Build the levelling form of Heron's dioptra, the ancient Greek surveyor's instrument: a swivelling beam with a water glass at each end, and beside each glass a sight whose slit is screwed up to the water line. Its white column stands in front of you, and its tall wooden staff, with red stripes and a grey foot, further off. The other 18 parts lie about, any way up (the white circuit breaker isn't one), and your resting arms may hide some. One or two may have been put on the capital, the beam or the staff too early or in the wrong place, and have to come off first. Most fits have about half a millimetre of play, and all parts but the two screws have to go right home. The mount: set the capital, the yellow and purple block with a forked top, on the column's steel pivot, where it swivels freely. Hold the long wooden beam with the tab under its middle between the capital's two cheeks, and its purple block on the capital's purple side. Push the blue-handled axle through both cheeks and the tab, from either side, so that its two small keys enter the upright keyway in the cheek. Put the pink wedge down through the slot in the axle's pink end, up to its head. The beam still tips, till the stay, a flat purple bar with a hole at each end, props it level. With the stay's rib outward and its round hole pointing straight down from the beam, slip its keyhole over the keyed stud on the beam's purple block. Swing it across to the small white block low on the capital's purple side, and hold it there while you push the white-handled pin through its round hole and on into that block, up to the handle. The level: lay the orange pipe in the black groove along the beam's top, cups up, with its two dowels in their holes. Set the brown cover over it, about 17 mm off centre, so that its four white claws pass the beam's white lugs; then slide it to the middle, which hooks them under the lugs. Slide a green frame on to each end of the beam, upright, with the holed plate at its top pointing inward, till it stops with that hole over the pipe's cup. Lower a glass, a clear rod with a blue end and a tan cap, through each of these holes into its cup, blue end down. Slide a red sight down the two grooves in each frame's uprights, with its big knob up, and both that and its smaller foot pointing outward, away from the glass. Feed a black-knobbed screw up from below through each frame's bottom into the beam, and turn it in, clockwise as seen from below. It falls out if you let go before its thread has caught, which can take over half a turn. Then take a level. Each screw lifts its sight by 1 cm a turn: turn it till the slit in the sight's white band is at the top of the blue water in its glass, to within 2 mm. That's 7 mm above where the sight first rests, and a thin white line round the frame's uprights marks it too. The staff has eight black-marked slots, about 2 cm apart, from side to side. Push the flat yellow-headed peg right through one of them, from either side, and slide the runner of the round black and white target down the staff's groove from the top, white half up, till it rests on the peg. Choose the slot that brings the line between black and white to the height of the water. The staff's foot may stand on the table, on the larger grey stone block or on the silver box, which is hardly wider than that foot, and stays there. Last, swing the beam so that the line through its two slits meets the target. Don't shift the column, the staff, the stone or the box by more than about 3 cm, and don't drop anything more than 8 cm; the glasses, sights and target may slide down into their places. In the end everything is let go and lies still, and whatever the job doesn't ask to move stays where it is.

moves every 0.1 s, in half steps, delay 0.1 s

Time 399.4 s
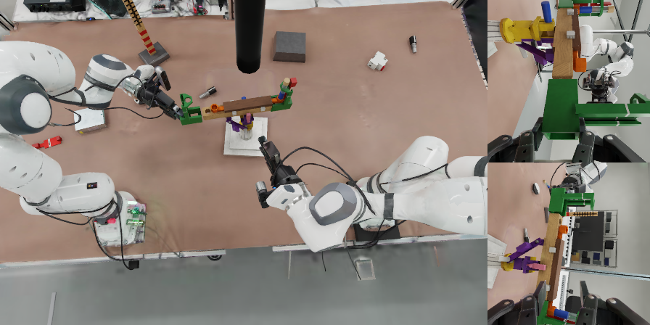C573 R513694328458524587485403520044e649625275 L447716358583507445507400499043e370624320

hold
L502502498
L504502500500502500490
L504502500
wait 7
L500504502
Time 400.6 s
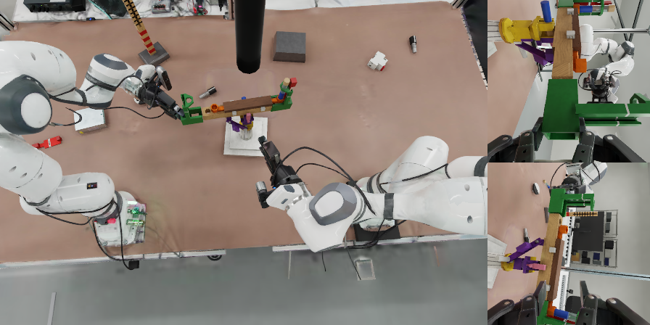C573 R513694328458524587485403520044e649625275 L448716358583507445507400499043e370624320

hold
hold
hold
hold
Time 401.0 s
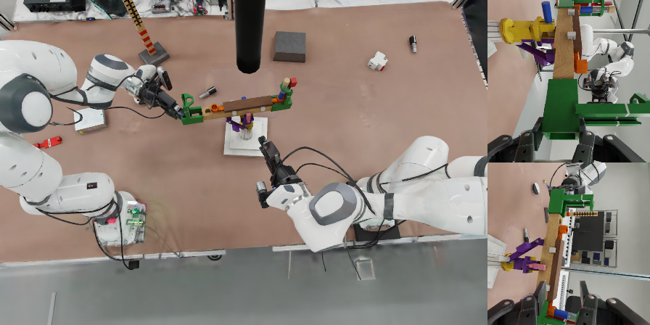C573 R513694328458524587485403520044e649625275 L448717359583506444507400500043e370625321

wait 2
L500500498
L504500498
L506500500
L508500501
L508500503
L510500503
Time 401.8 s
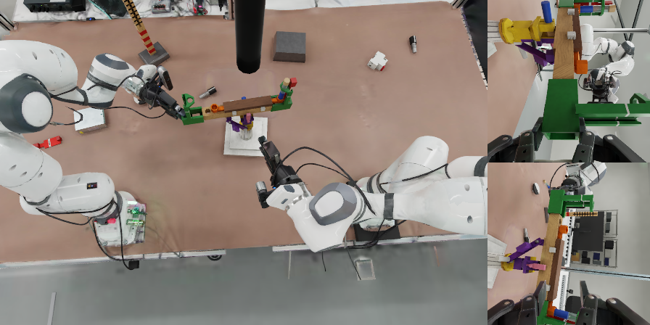C573 R513694328458524587485403520044e649625275 L449717359583507444507400499043e370625321

L508500503
L508500503
L506500502
L504500502
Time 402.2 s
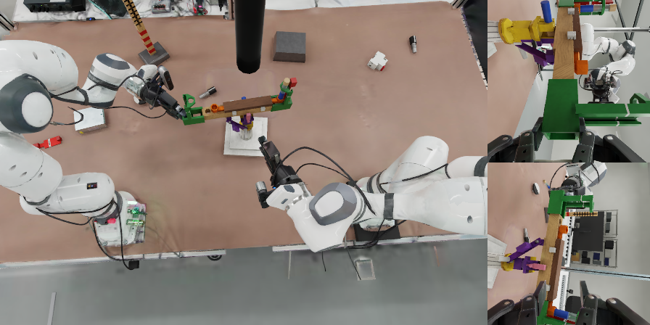C573 R513694328458525587485403520044e649625275 L450717359582507444508400499043e370625321

L504500502
L504500504
L504498504
L504498504
L502498502
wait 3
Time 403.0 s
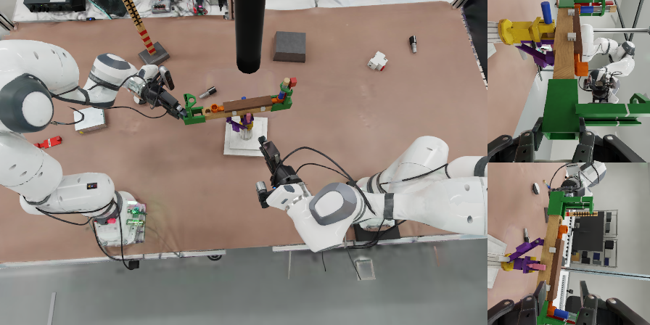C573 R513694328458525587485403520044e649625275 L450717359583506444507400499043e370625322

L506500500
L514500503
L520502503
L522502503
L524502504
L524502504
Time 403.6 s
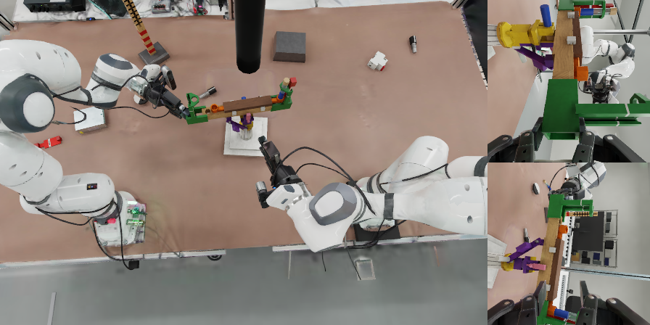C573 R513694328458525587485403520044e649625275 L453717360583506445507400499043e371625322

L524502504
L524502504
L524500504
L526502504
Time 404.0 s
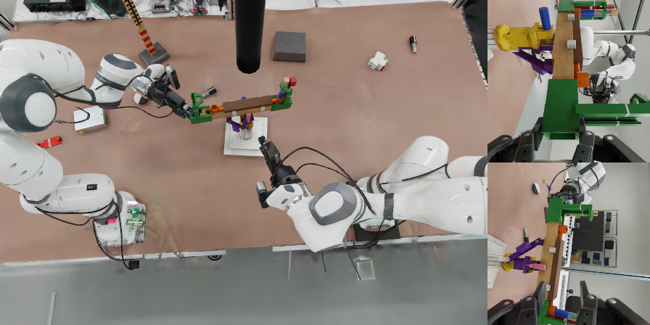C573 R513694328458525587485403520044e649625275 L456717360583506445507400499043e371626323

L520502503
L514500503
L508500501
L506500500
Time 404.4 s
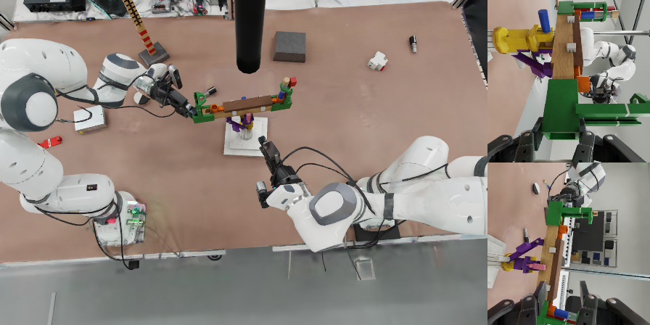C573 R513694328458525587485403520044e649625275 L458717361583506445507400499043e372626323

L506500498
L506500498
L506500498
L504500500
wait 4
L510502501
L516502501
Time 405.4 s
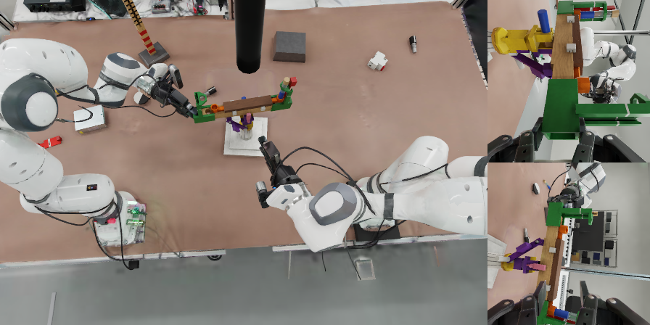C573 R513694328458525587485403520044e649625275 L459717361583507444507400499043e372626324

L522502503
L528502504
L528502504
L524500504
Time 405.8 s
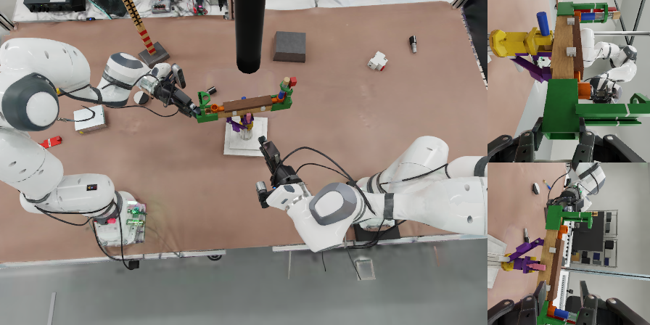C573 R513694328458525587485403520044e649625275 L462717361583507444507400499043e372626325

L520500505
L518500505
L518500505
L520500505
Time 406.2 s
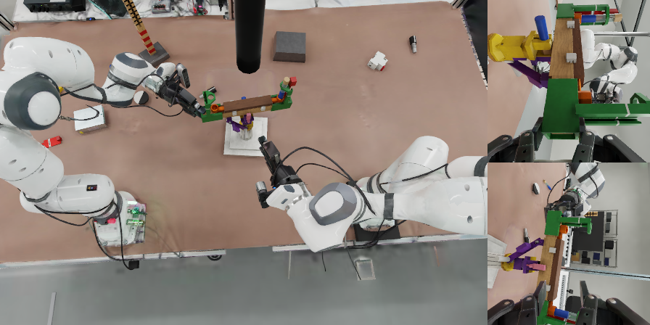C573 R513694328458525587485403520044e649625275 L466717362583507444507400499043e373627326

L512500503
L506498502
L502498500
hold
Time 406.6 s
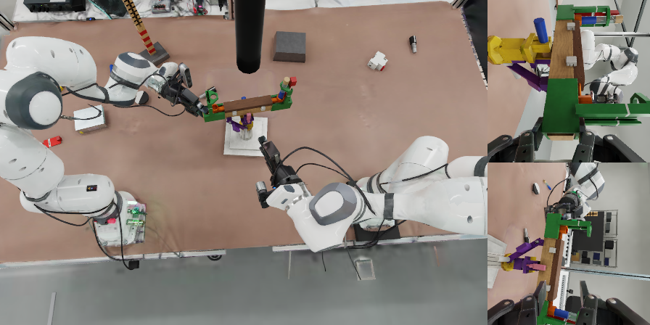C573 R513694328458525587485403520044e649625275 L467718362583507444508400499043e374628326

L502498500500500500526
L502498500500500500526
L502498500500500500526
L500500500500500500520
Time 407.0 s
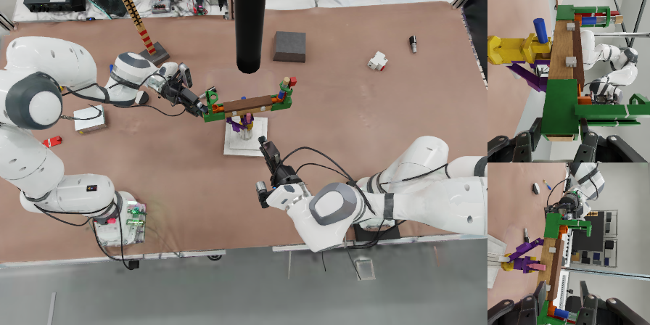C573 R513694328458525587485403520044e649625275 L468717362583506444507400500055e374628327

L496502502500500500508
L492502505
L490502505
L492502503
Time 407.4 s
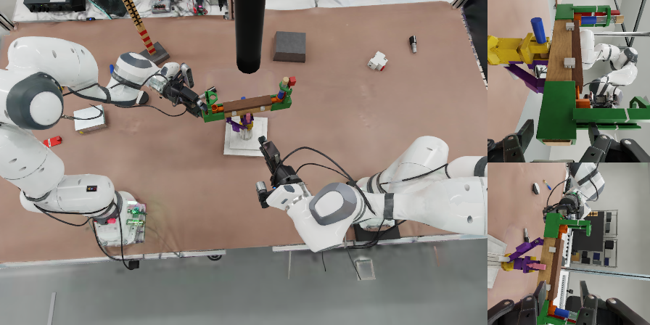C573 R513694328458525587485403520044e649625275 L469717362583506444507400500069e374628327

L494502502
L496500498
L498500496
L498498496
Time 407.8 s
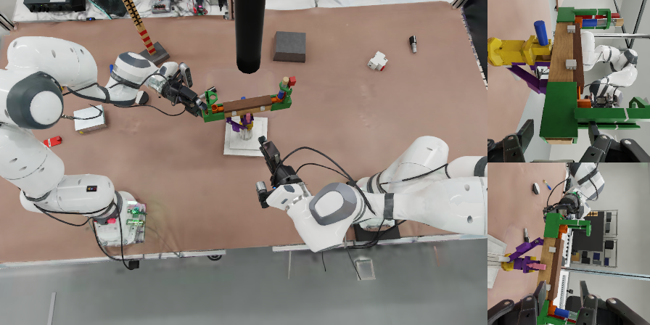C573 R513694328458525587485403520044e649625275 L468718363583506445508400500069e374628327

L498498496
L496498496
L496498498
L496498498
L496498498
hold
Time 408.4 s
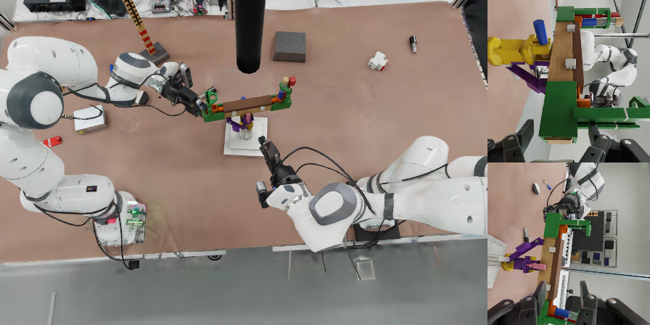C573 R513694328458525587485403520044e649625275 L468717363583506445507400500069e374628327

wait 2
L495502492
L491500487
L480500471
L469500454
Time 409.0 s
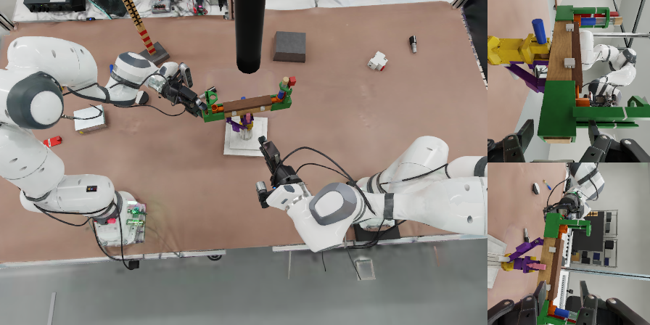C573 R513694328458525587485403520044e649625275 L468717362583505444507400501069e374628327

L452506441504500506500
L440510434505498510500
L425526451505496520500
L418540471506496528500
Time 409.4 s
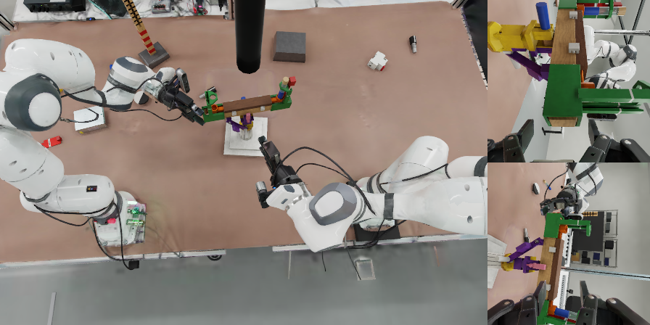C573 R513694328458525587485403520044e649625275 L463719357582505443508400502069e373627325

L407566508505494540500
L403586538505492550500
L400598562502490556500
L399600576502490558500
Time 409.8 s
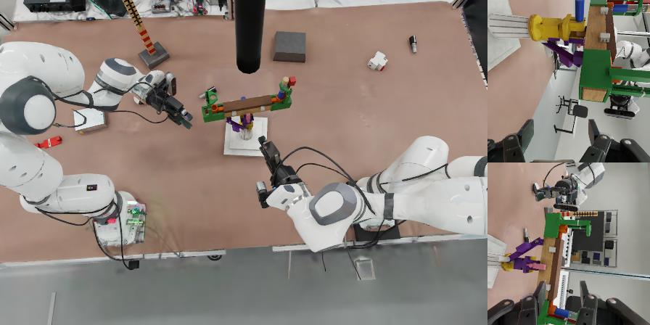C573 R513694328458525587485403520044e649625275 L450729358581521445526403500069e371625321

L396596588502488558500
L396596594502488556500
L392594597503486554500
L389592599505486552500
